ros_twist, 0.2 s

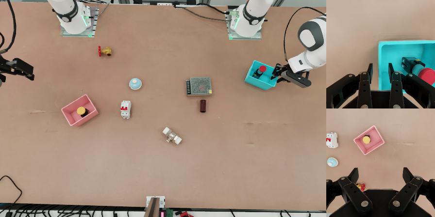R 561 -450 391, -6 -3 -100, 8 -100 2, 88. L 377 621 67, -6 -14 -99, -43 -89 15, 34. Camera 837 29 936, -31 0 -95, -1 100 0

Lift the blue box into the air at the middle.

right_twist: {linear: {x: 0.000, y: 0.000, z: 0.000}, angular: {x: 0.00, y: 0.00, z: 0.00}}
right_gripper: {position: 0.088}
left_twist: {linear: {x: 0.001, y: -0.002, z: -0.003}, angular: {x: 0.00, y: 0.00, z: 0.00}}
left_gripper: {position: 0.034}
